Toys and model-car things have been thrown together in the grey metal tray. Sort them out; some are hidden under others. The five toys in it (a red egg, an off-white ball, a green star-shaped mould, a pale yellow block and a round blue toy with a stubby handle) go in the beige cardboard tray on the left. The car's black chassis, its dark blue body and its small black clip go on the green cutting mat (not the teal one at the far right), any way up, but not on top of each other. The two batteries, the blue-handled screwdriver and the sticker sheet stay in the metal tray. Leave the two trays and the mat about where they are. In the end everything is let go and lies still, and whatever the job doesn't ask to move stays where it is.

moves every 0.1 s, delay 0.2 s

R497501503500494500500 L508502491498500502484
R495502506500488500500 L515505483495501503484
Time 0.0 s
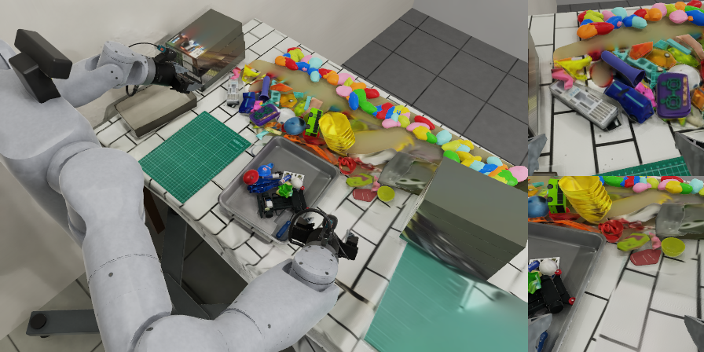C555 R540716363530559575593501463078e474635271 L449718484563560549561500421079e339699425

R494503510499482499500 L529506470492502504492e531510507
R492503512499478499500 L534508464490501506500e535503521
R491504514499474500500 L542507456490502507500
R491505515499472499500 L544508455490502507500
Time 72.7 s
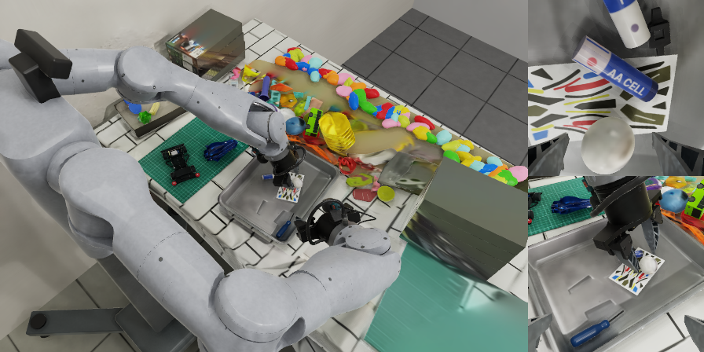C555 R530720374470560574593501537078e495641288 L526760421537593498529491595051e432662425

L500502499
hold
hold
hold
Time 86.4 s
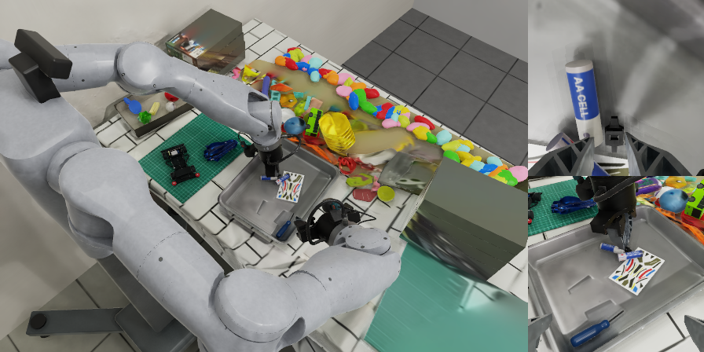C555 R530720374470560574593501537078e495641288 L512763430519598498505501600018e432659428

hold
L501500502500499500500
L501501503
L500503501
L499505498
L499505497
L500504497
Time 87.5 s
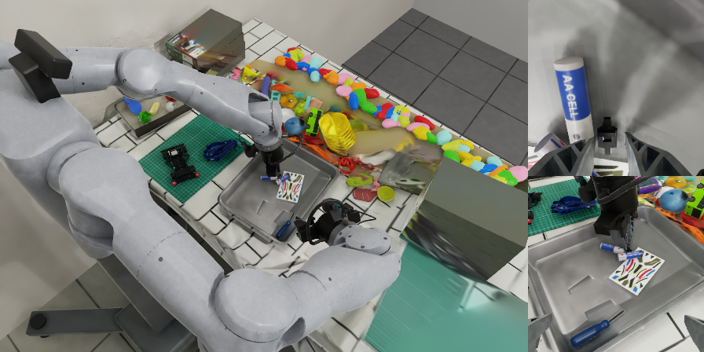C555 R530720374470560574593501537078e495641288 L513764432519598498503501600018e432661426

L499501498
L499501499
L499501499
hold
L499501499500500500482
L499500499500500500482
L499500498500500500490
L499500499500500500490
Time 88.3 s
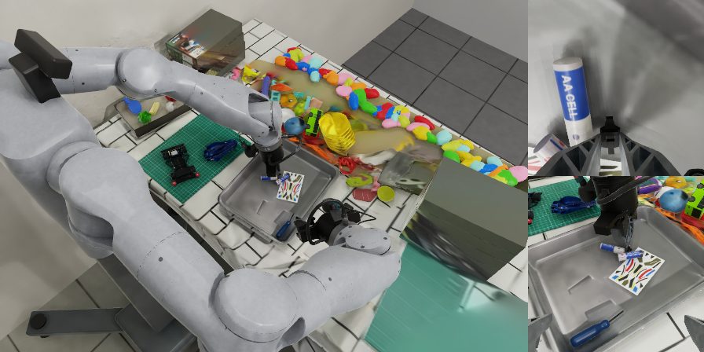C555 R530720374470560574593501537078e495641288 L513764432519598499504500600011e432661427

L500500499500500500490
L500500500
hold
L500489500
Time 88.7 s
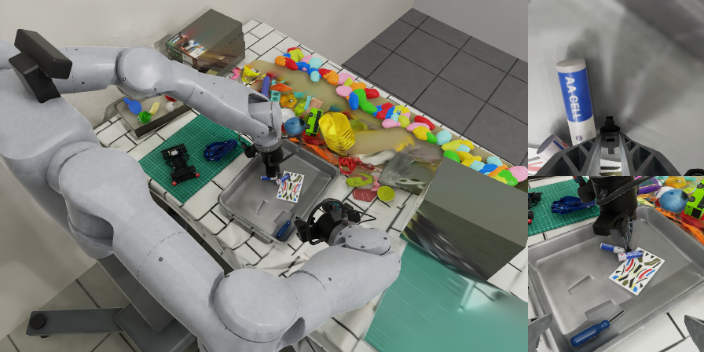C555 R530720374470560574593501537078e495641288 L513764431519598499504500600011e432660427

L500479500
L499462505500504500490
L496452509500507500490
L482454522501509499490
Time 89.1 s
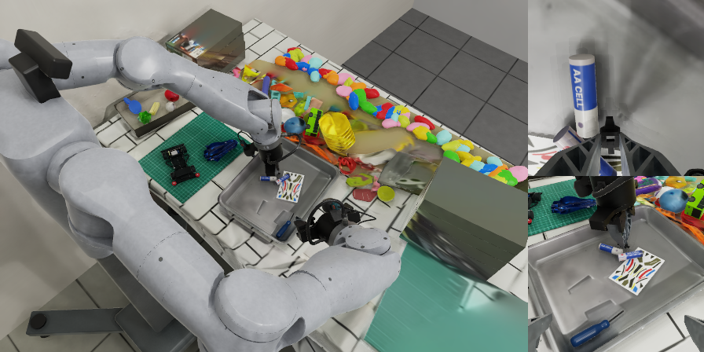C555 R530720374470560574593501537078e495641288 L512759430518598498505501600011e431654431

L467461531501511499490
L455477540501510499490
L451490543501509499490
L446498543500508500490
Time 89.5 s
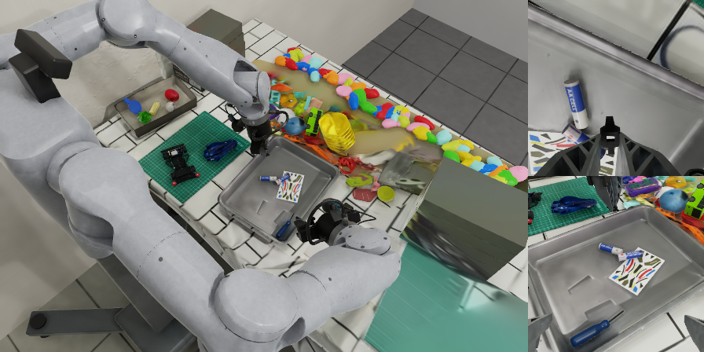C555 R530720374470560574593501537078e495641288 L502744437518598495519501598011e424637445

L448498542500508500490
L448497542501508500490e466478521
L448497541501508500490
L450505541501509500490
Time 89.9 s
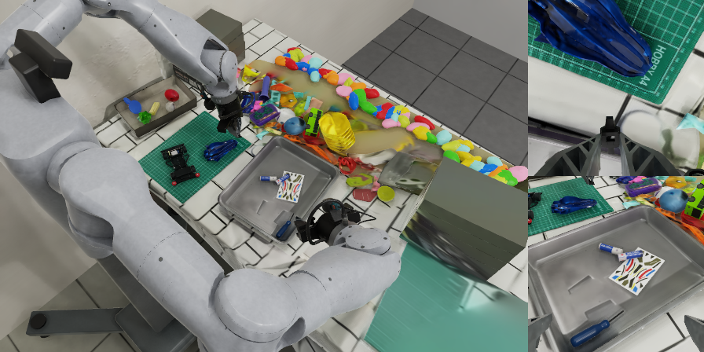C555 R530720374470560574593501537078e495641288 L481743453518598492533501594011e410627458

L452514539500509500490
L466528527500508500490
L481539516501508500490
L492536505500506501490
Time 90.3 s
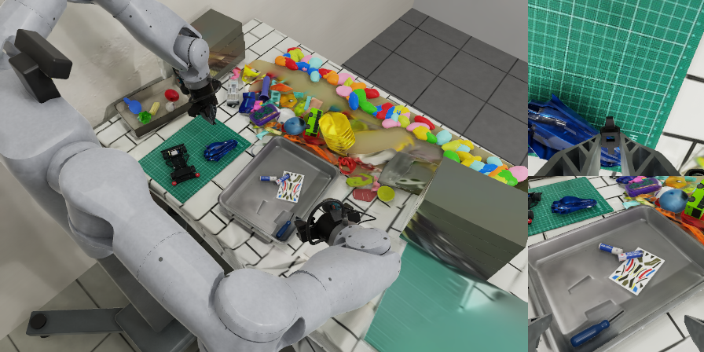C555 R530720374470560574593501537078e495641288 L461747467517598490546501589011e400625464

L498527501500503501490
L502518501
L502515501
L502507502
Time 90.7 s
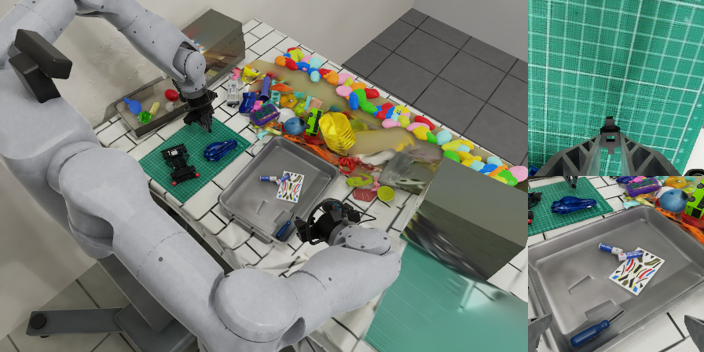C555 R530720374470560574593501537078e495641288 L458760469515598489552502585011e402633464

L502502502
L503499502
L502499502
L502499502
